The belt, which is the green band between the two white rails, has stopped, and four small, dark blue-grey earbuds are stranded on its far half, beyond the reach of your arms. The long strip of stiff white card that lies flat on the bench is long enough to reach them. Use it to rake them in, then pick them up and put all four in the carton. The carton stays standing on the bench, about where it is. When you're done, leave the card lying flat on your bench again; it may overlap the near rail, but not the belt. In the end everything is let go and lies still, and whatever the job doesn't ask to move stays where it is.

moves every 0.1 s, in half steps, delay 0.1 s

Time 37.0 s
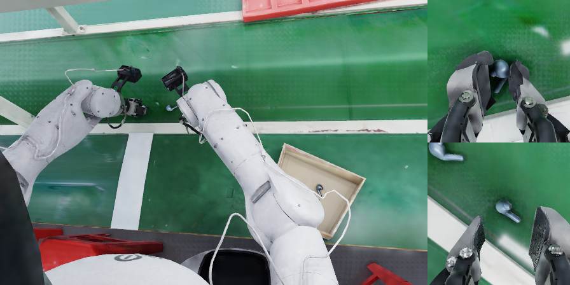C565 R441713363471585545584500554045e499648268 L391720371514593535593500464015e356631281

R495508505500494500500
R493508507500492502500
R493510507500492500500
R497508505
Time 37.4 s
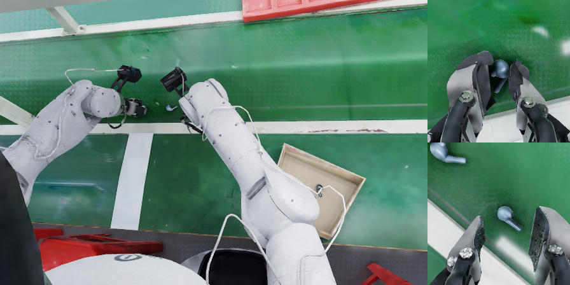C565 R440715365469584544581500558045e498647269 L391720371514593535593500464015e356631281

R495508505502494500500
R495508507502492502500
R496510509500492500500
R497510507
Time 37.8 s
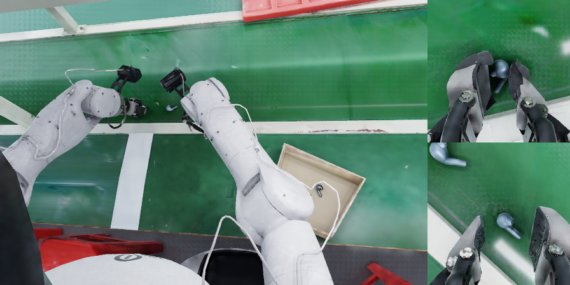C565 R439717366466584543578500562045e495644271 L391720371514593535593500464015e356631281

R498508502
R502508498
R500508498
R500508498
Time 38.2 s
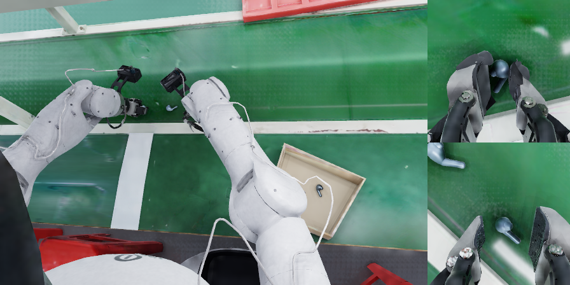C565 R439718367466584542578500563045e492642272 L391720371514593535593500464015e356631281

R500508498
R500506500
R500506500
R500508500
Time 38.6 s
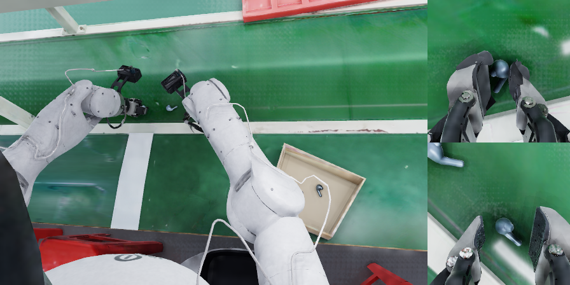C565 R439720367466584542578500563045e491641272 L391720371514593535593500464015e356631281

R500508498
R500500500
hold
hold
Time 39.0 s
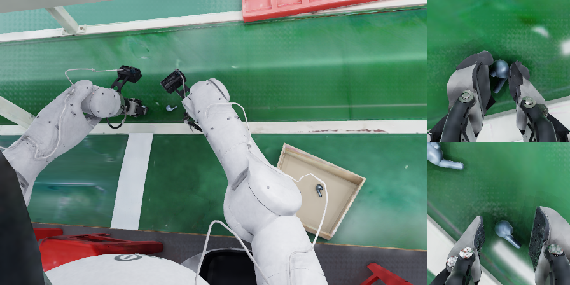C565 R438720367466584543578500563045e490640272 L391720371514593535593500464015e356631281

hold
R498500500500500502460
R498498500500500502460
R500498498500500500468
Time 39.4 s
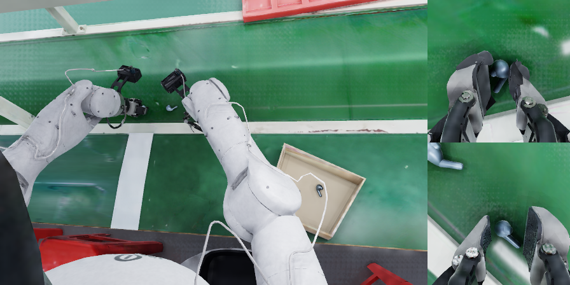C565 R438720367466584542578500563032e490640272 L391720371514593535593500464015e356631281

R502500498500500500477
R502502500500500500477
R502502502500500500477
hold
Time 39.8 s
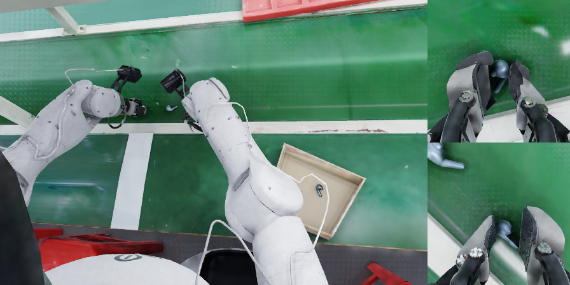C565 R438719367465584542577500563024e491641272 L391720371514593535593500464015e356631281

hold
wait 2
R498500498500500500514
R498500498500500500514
R495500495500500500513
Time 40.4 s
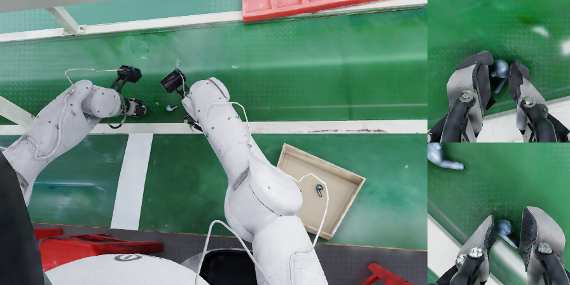C565 R438719367465584542577500563024e491640272 L391720371514593535593500464015e356631281

R496504493
R499506494500502500464
R504506497500502498463
R504506497498500498476
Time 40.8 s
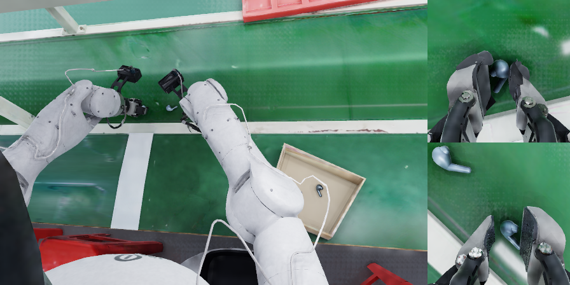C565 R437718367465583543578500563025e491641272 L391720371514593535593500464015e356631281

R505508495498500498489
R505508495498500500489
R504506497500500500489
R504506497
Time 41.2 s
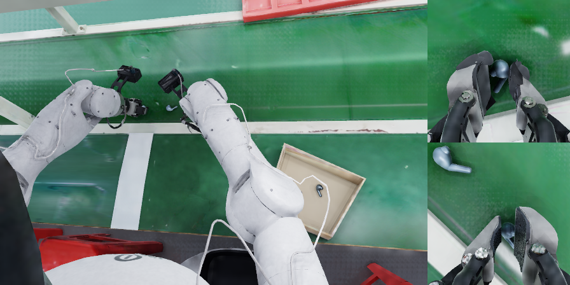C565 R437718367465583543578500563012e491641272 L391720371514593535593500464015e356631281

R504506497
R504506497
R504506497
R504506497
R504506497
R504506497
R504506497
R503490495
R502476491
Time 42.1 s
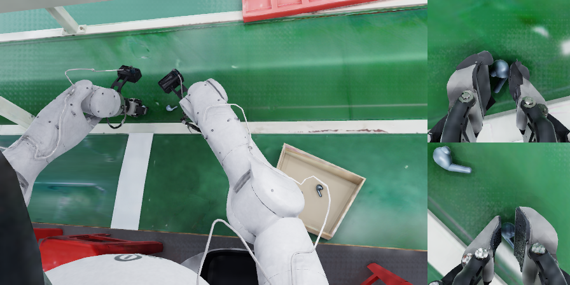C565 R437718366465583543578500563012e493643271 L391720371514593535593500464015e356631281

R512442481500504500490
R522416469500510502490
R554426444500520502490
R580448424498530502490
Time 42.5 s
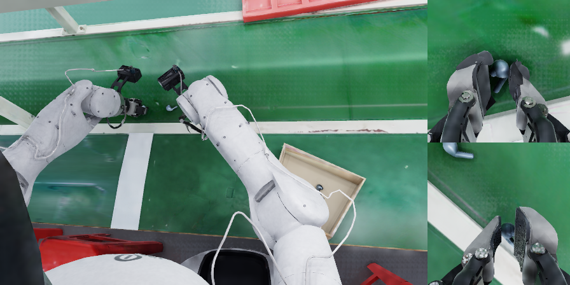C565 R442708361470585544582499558012e504650267 L391720371514593535593500464015e356631281

R598466413498534500490
R598466411498534500490
R598466411498534500490
R600466412498534500490
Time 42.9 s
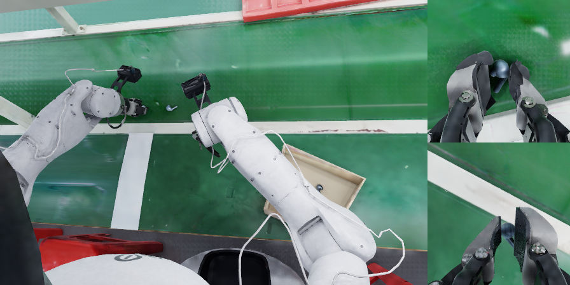C565 R462700343482586548594500535012e522659254 L391720371514593535593500464015e356631281

R601468414498534500490
R601468414498534500490
R601472414498532500490e590480441
R599476414498532498490e606456448
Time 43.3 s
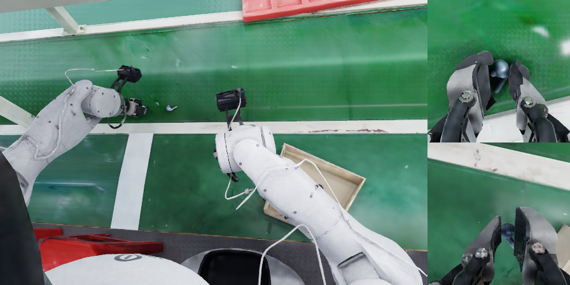C565 R483695325494587548599501510012e538661241 L391720371514593535593500464015e356631281

R599486416499528496490
R595490417499524496490
R593502418498524498490
R590510422498524498490
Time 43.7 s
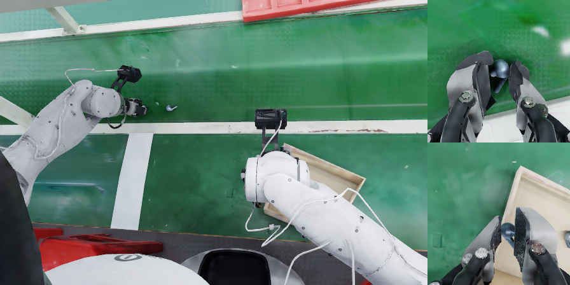C565 R502693308505588547599500489012e556653228 L391720371514593535593500464015e356631281

R564542446498518498490
R538572468498512500490
R518586486
R506584499e457544458
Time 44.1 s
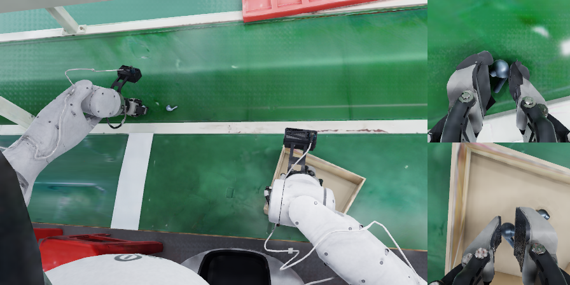C565 R514702299511588546598500479012e559652212 L391720371514593535593500464015e355631281

R500562502e455542468 L499484496
R500542500 L501468494
R501518504500500500518 L517440482500504498490
R501504504500500500518 L537418472502506498490
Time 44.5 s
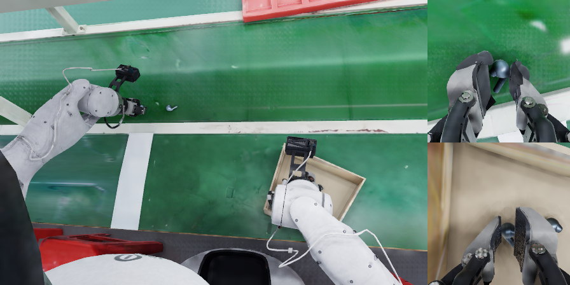C565 R514713299511589545598499478012e553658207 L391718370513593535593500464015e354630280

R499498504502500502515e477518486 L578432453504510497490
R499496504e472520485 L612458436505514495490
L630476425503518495490
R498498502 L625482423502518498490
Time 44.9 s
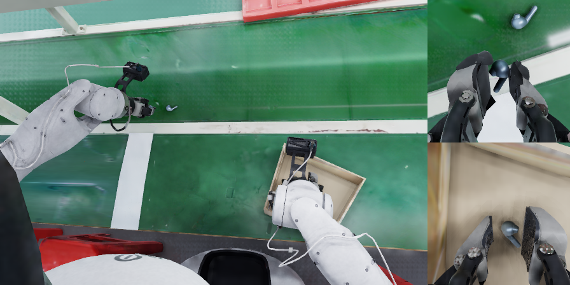C565 R515714299510589545598500478028e550661205 L407704360517592536591499458015e348626279

R498478502 L628482425502518498490
R500462498e492506500 L630482425504518497490
R502420500e502500510 L628480425504516497490
R501394496 L629480423501518496490
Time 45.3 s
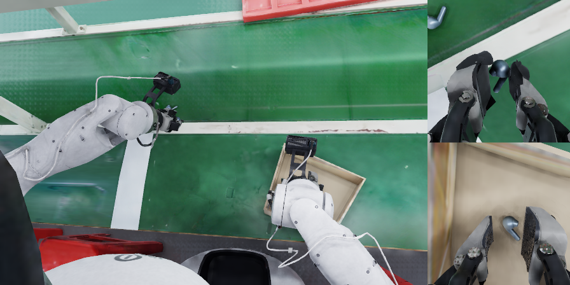C565 R514708298510589544598500478028e551660206 L432701345522591535586499449015e353628281

R542392514508502498510 L628478425501518496490
R581408528513504495510e545458499 L626478427504516497490
R616442538517508492519 L626478427504516497490
R631470541517510492514 L626480425504518497490
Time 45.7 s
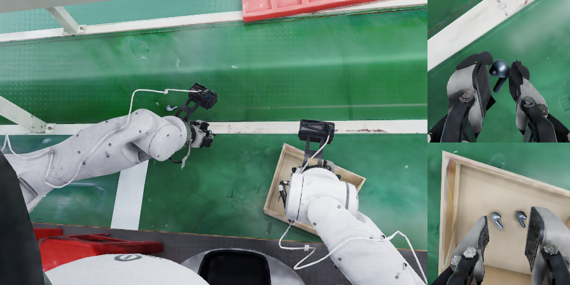C565 R521691300510588547597501477037e557654208 L453697333527590534581498441015e363630284

R640488537515512495522 L626480425504518497490
R643488538515512495515 L626480425504516497490
R640490535513514495521e503490477 L621482430504514497490
R637490533513512495513e503492487 L619486431502514498490
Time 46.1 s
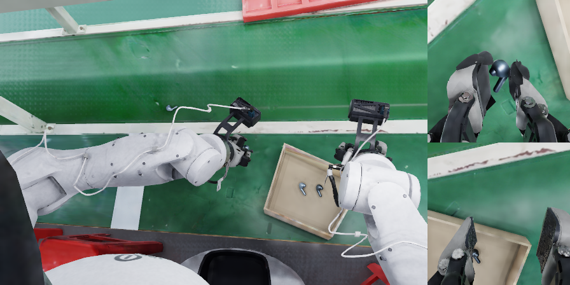C565 R549685311517580558596500472065e558652200 L482693316534588533572498431015e383631287

R607492523509508494513 L615492432502514500490
R574496513505508497507 L613496432504512499490
R536500505 L607504435504510499490
R516500499 L606512438502510498490
